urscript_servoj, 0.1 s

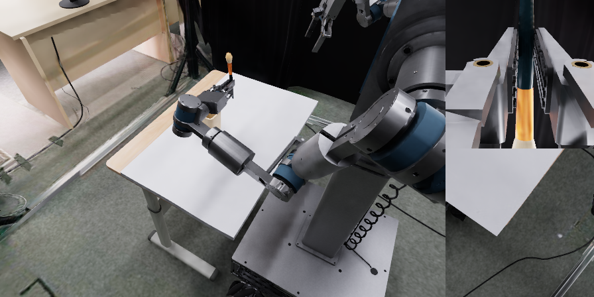R joints 144 -47 -95 -118 72 141 3, 338 -409 300, 23 3 -97, 59 -80 11, 93. L joints -109 -110 96 -78 -58 76 -111, 518 -76 249, 13 -97 -20, 98 16 -14, 11. Camera 87 703 856, 35 -58 -73, -86 -51 0
servoj([2.5062, -0.8160, -1.6574, -2.0537, 1.2553, 2.4603, 0.0449]) # right
rq_move(2) # right
servoj([-1.9017, -1.9280, 1.6698, -1.3641, -1.0076, 1.3195, -1.9451]) # left
rq_move(226) # left

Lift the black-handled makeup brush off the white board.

servoj([2.5131, -0.8221, -1.6613, -2.0516, 1.2534, 2.4630, 0.0477]) # right
servoj([-1.9032, -1.9297, 1.6522, -1.3628, -1.0241, 1.3083, -1.9642]) # left
rq_move(255) # left
